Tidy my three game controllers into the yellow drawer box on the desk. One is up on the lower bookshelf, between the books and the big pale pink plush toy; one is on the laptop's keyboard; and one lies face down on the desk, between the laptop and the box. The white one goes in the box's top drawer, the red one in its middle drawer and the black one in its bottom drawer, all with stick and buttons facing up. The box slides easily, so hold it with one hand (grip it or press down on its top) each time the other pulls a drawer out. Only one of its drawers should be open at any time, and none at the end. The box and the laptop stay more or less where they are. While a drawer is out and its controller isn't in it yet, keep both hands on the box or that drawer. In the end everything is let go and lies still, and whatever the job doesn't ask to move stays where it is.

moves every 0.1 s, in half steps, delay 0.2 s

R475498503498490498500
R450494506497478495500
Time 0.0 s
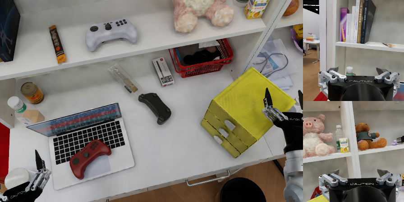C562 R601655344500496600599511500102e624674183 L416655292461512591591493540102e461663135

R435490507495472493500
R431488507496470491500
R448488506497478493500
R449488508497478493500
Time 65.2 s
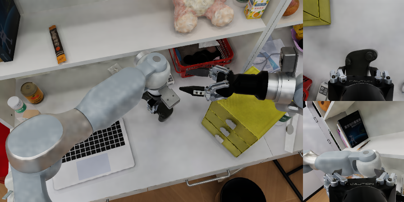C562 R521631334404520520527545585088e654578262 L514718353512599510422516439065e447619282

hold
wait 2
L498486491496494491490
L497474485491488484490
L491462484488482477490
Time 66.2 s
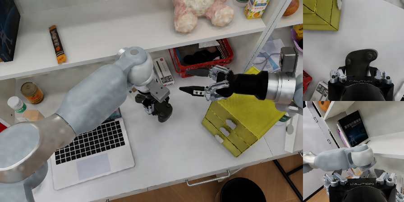C562 R521631334404520520527545585088e654578262 L513709348531595502437523426065e437621276

L495452476485480473490
L494452478486480471490
L494454480486480471490
L494454480485480473490
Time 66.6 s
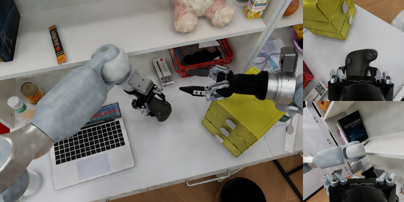C562 R521631334404520520527545585088e654578262 L512700344548588498452525416065e428623270

L494452480485482473490e464502468
L493452484483482472490e466500469
L490454488483480472490
L490454490483480472490
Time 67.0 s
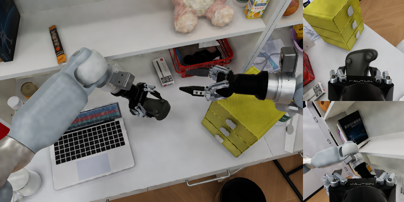C562 R521631334404520520527545585088e654578262 L511690340565576497469523408065e420625263

L490452490483480472490
L491450492483482472490
L491450494483482474490
L490452498481482474490
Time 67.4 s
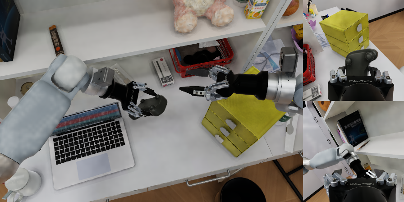C562 R521631334404520520527545585088e654578262 L509680338580560499487515402065e415627256

L490450500481482472490
L487452502481482472490
L487450504481482474490
L489448506481482474490
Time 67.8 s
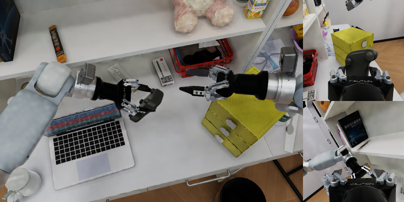C562 R521631334404520520527545585088e654578262 L507670337590544502501502400065e411630250

L489448506481482474490
L486450507479484473490
L488450510479484473490
L487450514479482473490
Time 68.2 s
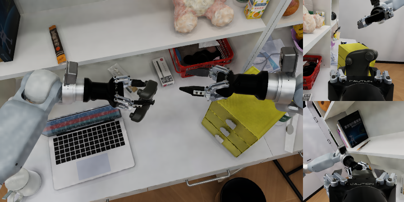C562 R521631334404520520527545585088e654578262 L505659338596526509513486402065e408633245

L485450511479484473490
L488448510481484474490
L487448512481484474490
L488448508479484473490
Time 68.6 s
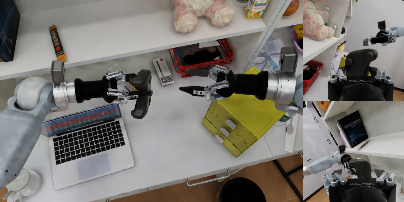C562 R521631334404520520527545585088e654578262 L502649341598509518520467408065e406635240

L488450510479484473490
L488450508481486474490
L488448508481486474490
L491454506482486476490e496518471
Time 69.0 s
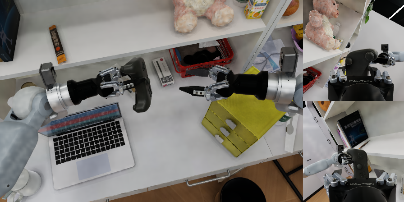C562 R521631334404520520527545585088e654578262 L499638344595494530523449417065e404637234

L493462505484488478490e497516473
L498478500492496488490
L500492498
hold
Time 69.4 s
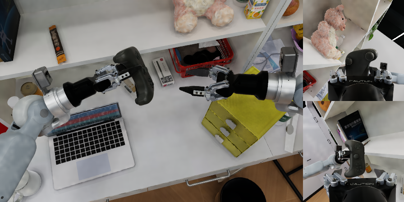C562 R521631334404520520527545585088e654578262 L496630345590484540521436426065e403640229

L500496500
L500496500
L500496500
L500496500
L500496500
L500496500
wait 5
R470504506500502498500
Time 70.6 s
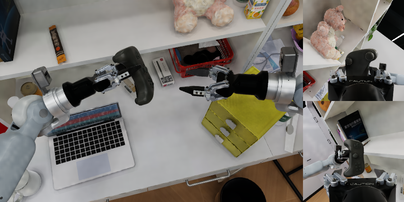C562 R521631334404520520527545585088e653577263 L496629345590483539520436426065e403640228

R442506513501502496500
R425510507501500494500
R426514512501500494500
R437512510501500494500e458496549
R447510512e467504540
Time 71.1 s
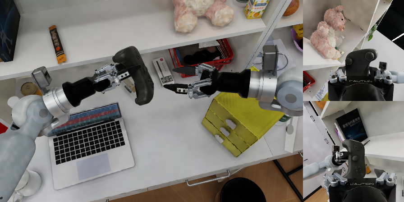C562 R510632336405523522530544585088e646573271 L496629345590483539520436426065e403640228

R455508511
R461508511
R472506509
R478504508
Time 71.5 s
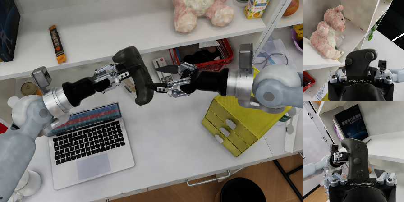C562 R499635338406524522531543585088e638572279 L496629345590483539520436426065e403640228

R482504507
R484504507
R484504507
R484504507
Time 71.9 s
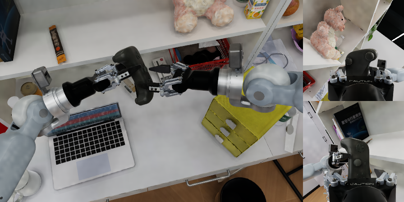C562 R495635339406524522531543585088e634572283 L496629345590483539520436426065e403640228

R484504507
R489502506
R493502505502502500460e501508504
R497500504502502500460e504508503
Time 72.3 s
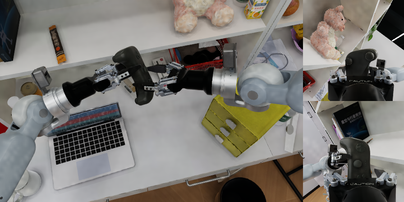C562 R493636339406524522531543585088e632572284 L496629345590483539520436426065e403640228

R500500500500500500460
R500500500500500500460
R500500500500500500460
R500500500500500500460
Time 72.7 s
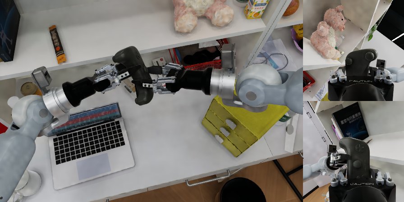C562 R492636340406524523532542585065e632573285 L496629345590483539520436426065e403640228

hold
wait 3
L500500500500498500527
L500500500500498500527
L500502500500500500524
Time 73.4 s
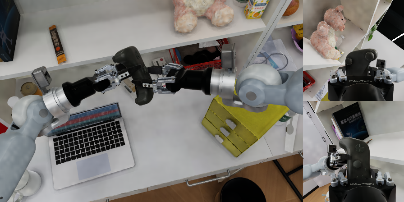C562 R493636340406524523532542585065e632573285 L496629345590483539520436426066e403640228

L500508502498500502507
L500508502
L500508502
L500508502
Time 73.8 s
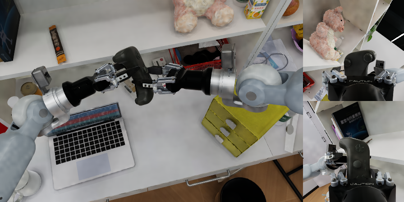C562 R493637340406524523532542585065e632573285 L496628345590483539520436426091e402639228

L474514489
L446518477
L450522484
R521506498500500492490 L461532480499498504500
R541514498497502485490 L462546466500498508500
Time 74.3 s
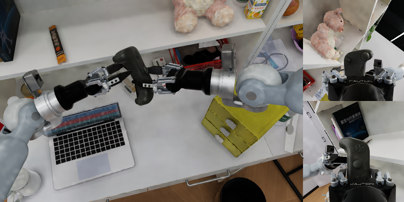C562 R493637340406524523532542585065e632572284 L490629342590482539520436425091e401638224

R546508503496504487490 L456552467500496510500
R551512500497504485490 L499552475502498513500
R562518498498506481490 L536560483501498515500
R567516499498506479490e546506456 L553564482501498516500
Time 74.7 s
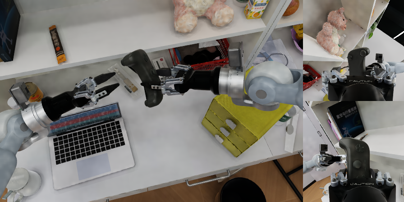C562 R500640340409534523537541584065e636571280 L483636337590486541525439425091e399636218

R543508498498504487490e532512472 L533544486500500510500
R540504502498504489490 L533542488500500510500e505516495
R554514497495504483490 L543554490503496515500
R565516501496506479490 L554558484503498515500
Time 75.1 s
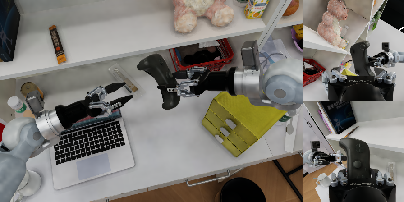C562 R511643339414545526544538581065e643571273 L491645335591494541531443424091e399637217

R541508500498504487490 L535538487500500508500
R543508500498504487490e525514476 L535542489500498510500
R558518497496504481490e528516471 L543554488503496515500
R563514500498504481490 L557560481503500515500
